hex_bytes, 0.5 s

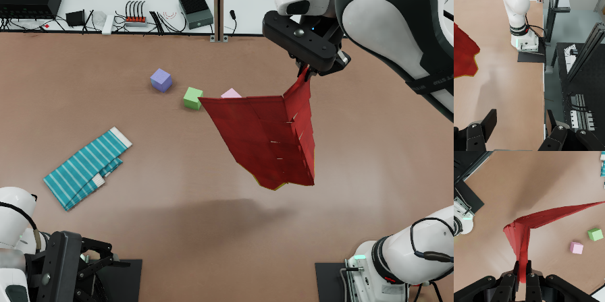R 163 511 419, 1 100 3, -77 -1 64, 12. L -171 621 35, 64 77 1, 2 0 -100, 69. Camera 1145, 1 90 44, 100 -2 0

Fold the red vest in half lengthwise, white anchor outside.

E3D5A58418087EE3E0FF98B382175E7FA82B814375
